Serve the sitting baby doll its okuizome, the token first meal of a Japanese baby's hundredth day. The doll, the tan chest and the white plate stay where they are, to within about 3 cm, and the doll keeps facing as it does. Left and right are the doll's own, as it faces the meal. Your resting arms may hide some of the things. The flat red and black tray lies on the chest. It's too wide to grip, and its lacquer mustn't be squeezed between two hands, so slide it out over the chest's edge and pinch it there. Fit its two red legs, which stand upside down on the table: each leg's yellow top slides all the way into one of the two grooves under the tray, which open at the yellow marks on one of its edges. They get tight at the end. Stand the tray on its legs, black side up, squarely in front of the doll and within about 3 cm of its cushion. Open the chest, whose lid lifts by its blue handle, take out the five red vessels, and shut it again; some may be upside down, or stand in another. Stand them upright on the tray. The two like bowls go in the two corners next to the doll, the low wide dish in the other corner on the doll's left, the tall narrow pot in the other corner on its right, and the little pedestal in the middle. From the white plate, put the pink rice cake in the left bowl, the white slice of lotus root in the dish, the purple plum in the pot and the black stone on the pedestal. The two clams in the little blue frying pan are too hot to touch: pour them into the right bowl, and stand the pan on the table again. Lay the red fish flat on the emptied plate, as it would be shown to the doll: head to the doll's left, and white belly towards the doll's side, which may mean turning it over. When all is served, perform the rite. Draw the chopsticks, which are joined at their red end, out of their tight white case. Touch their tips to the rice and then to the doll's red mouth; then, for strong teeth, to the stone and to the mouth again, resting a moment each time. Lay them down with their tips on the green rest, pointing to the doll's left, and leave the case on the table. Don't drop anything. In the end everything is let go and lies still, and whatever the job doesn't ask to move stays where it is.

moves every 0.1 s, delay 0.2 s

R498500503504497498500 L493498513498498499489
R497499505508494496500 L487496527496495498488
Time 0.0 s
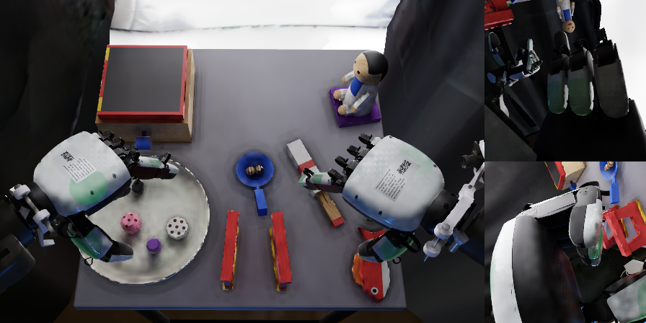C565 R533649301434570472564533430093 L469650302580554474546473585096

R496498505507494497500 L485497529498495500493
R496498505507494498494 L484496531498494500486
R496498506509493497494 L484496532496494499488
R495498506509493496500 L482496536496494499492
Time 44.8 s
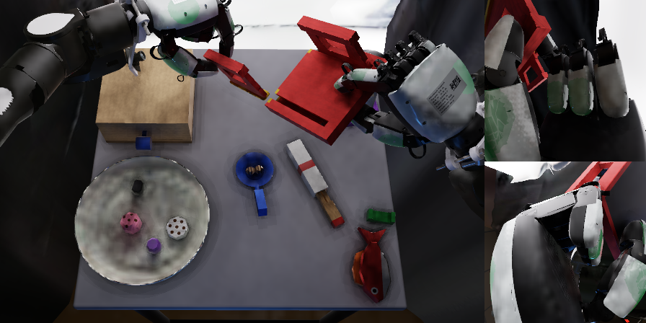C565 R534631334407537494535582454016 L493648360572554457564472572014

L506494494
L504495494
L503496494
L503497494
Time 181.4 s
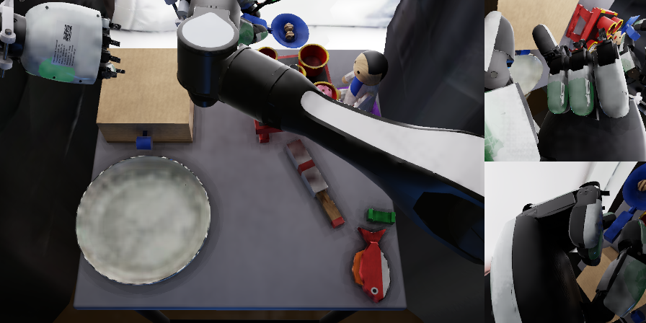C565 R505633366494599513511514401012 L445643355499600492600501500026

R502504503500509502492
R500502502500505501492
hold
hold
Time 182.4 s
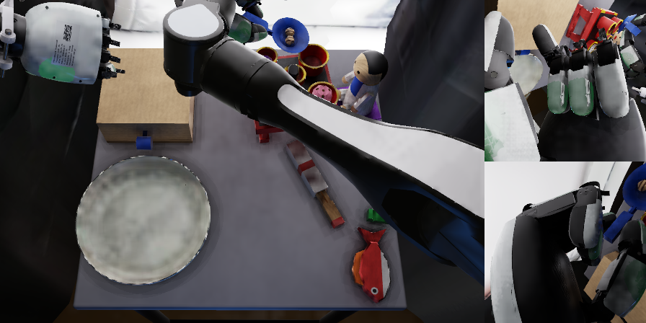C565 R506635367492599514498514401012 L445643355499600492600501500026

R513493498508498512492
R516492497509500514492
R516492496509500515492
R516492495509500515492
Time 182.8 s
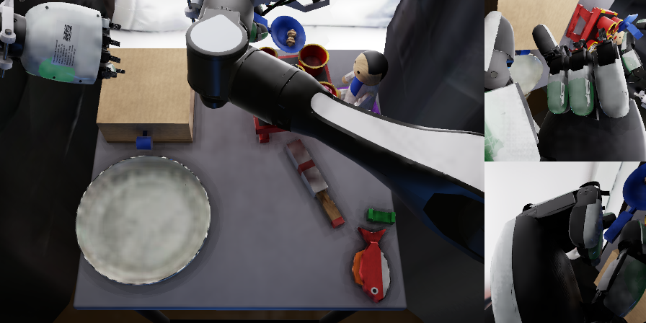C565 R506633367476594523497523403012 L445643355499600492600501500026

R516493494509500515492
R516494494510500515492
R517495494510500515492
R517496493509500515492
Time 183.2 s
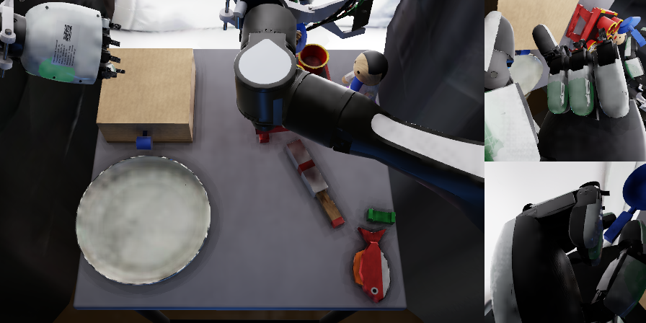C565 R510630365455582535489534407012 L445643355499600492600501500026

R518496493509500515492
R518496493509500515492
R519498493509500514492
R519499493509501514492
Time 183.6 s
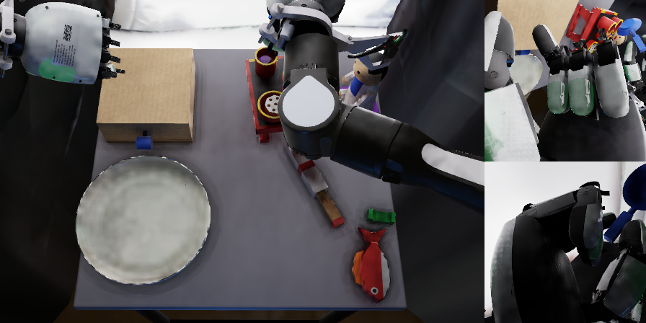C565 R514628363436562545480543412012 L445643355499600492600501500026

R519500493509501514492
R517501493509501514492
R513502495506501507492
R511503496504501506492
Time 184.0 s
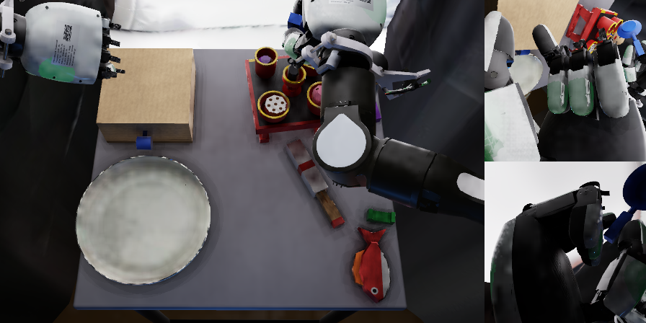C565 R519626360424539553468549419012 L445643355499600492600501500026

R508500496505500509492
R508501495505500508492
R508502496504500505492
R508502497504500505492
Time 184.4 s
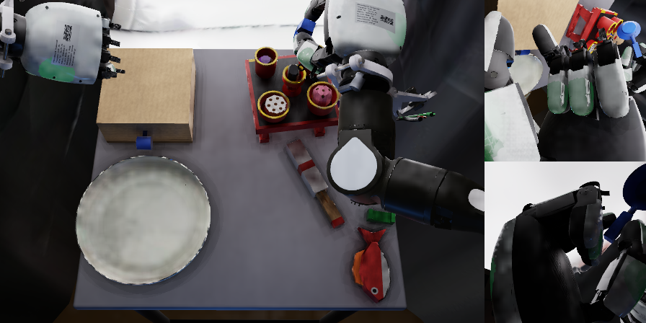C565 R522627358421525555462550422012 L445643355499600492600501500026

R508501497505500507492
R508502498504501506492
R505502499
R502501500
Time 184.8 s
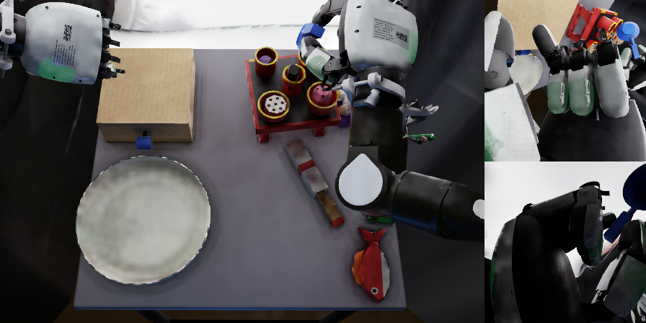C565 R525627357418514556457551425012 L445643355499600492600501500026

hold
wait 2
R496496501497500494492
R492492502494500489492
R485485503493497488492
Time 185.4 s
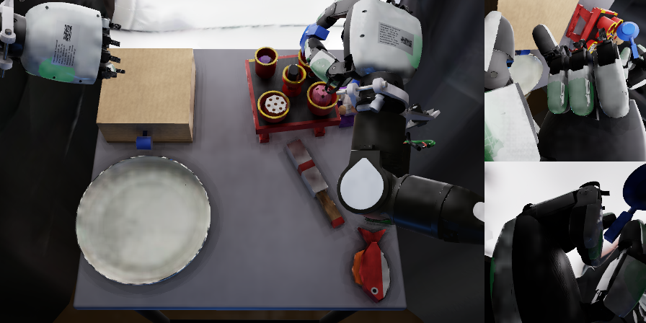C565 R526628357420515558457551426012 L445643355499600492600501500027

R482483503493496486492
R483484502496493486492
R483484500500489487492
R484489496500487485492
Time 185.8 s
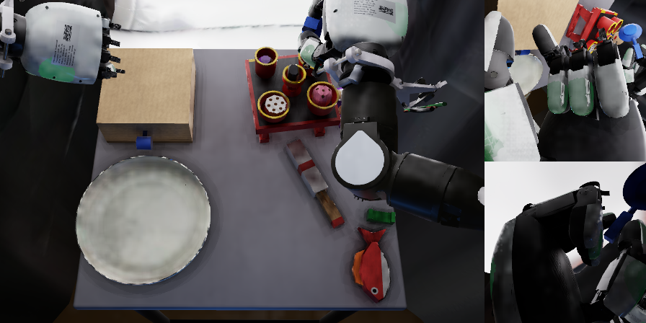C565 R522625358424538553470552420012 L445643355499600492600501500027

R486492494500487484492
R486493492500487485492
R485494490500487486492
R485496488500486486492
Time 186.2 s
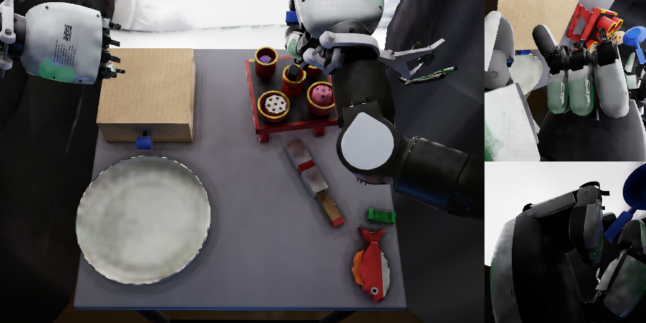C565 R517621357427555540496555417012 L445643355499600492600501500027

R485498487499486486492
R486499486500486486492
R485499485500486486492
R485502484500485486492
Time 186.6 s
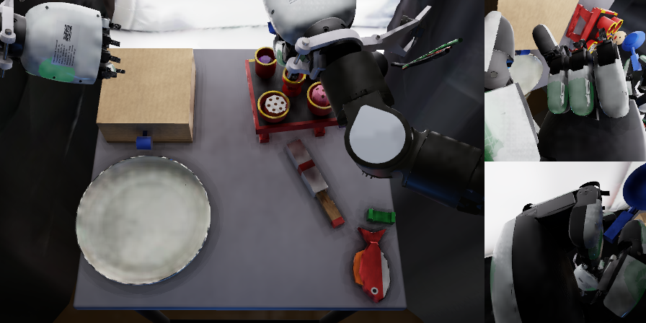C565 R512621353435571527523552418012 L445643355499600492600501500027

R485502483500485488492
R486504482501485487492
R487505481501484487492
R487506479501484488492
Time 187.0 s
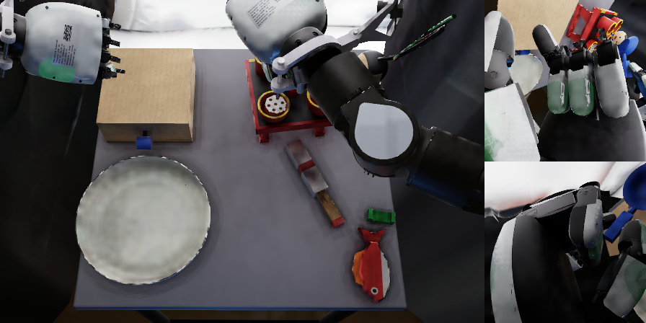C565 R507622348448584516549545426012 L445643355499600492600501500027

R488507478501484489492
R489508475502483489492
R490510473502483490492
R492512470502483490492
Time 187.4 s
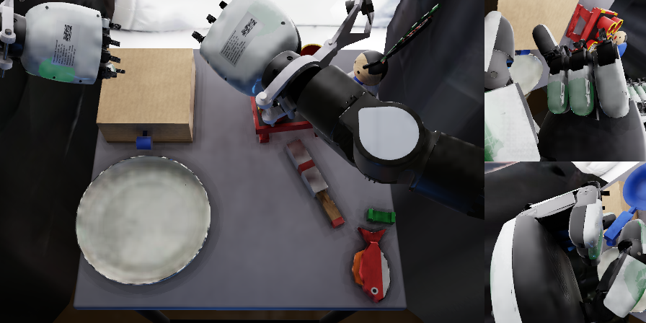C565 R502625340462592509572535440012 L445643355499600492600501500027

R494515468502482490492
R496517465502483491492
R498518464503483491492
R499513475501489494492
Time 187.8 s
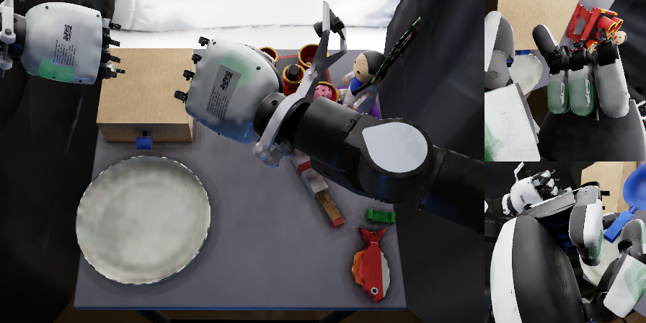C565 R499630330475597506588526461012 L445643355499600492600501500027

R501515477502490495492
R503518475503488493492
R503518476502489494492
R504522477502489495492
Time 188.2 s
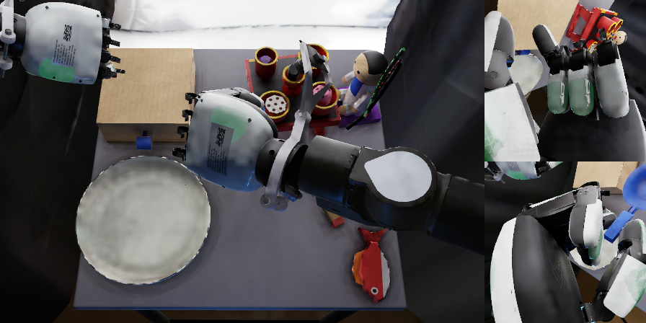C565 R499636320484598506596517477012 L445643355499600492600501500027

R506528478503488495492
R507529478499490496492
R509532484498492496492
R511533497504490495492
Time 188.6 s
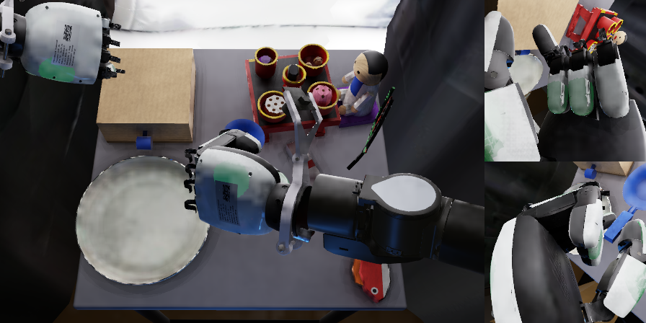C565 R501645312492599511599509495012 L445643355499600492600501500027

R512535500502492495492
R509524501501495497492
R505518502502496499492
R504517504502495499492
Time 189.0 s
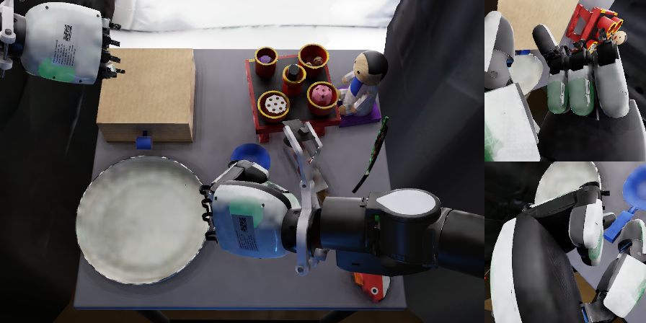C565 R505657310497599514600502506012 L445643355499600492600501500027

R504517503501496499492
R504514505503497499492
R503511503501497500492
R501508501
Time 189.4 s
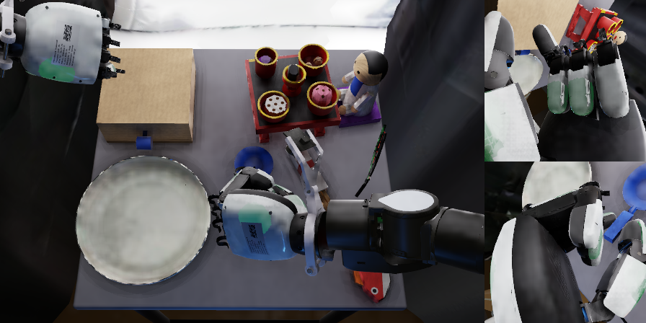C565 R507662312498598518599499512012 L445643355499600492600501500027

R500506501
R499506499
R499508498
R499508498
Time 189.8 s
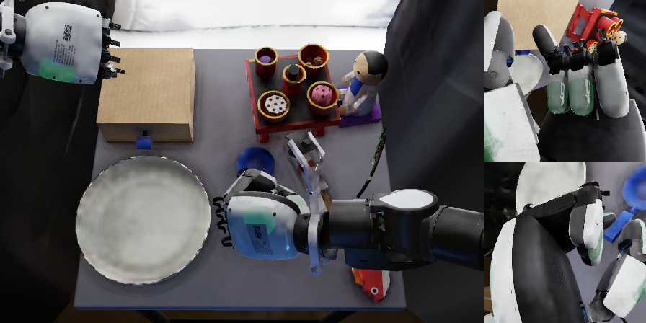C565 R508665313498598519599499514012 L445643355499600492600501500027

R499507499
R498504499500500500522
R498501499500500500522
R499500499500500500515
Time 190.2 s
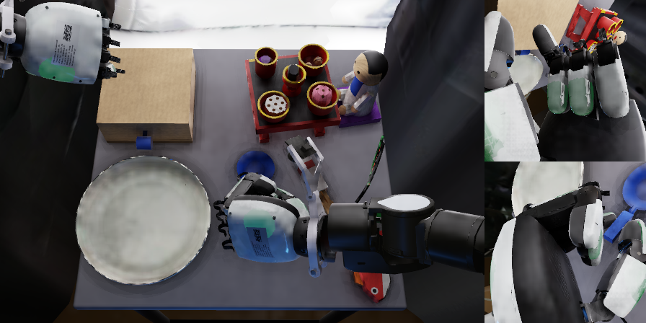C565 R508668313498598519599499514012 L445643355499600492600501500027

R499500499500500500511
R499500500500500501508
R499500500500500501506
R499500499499500500505
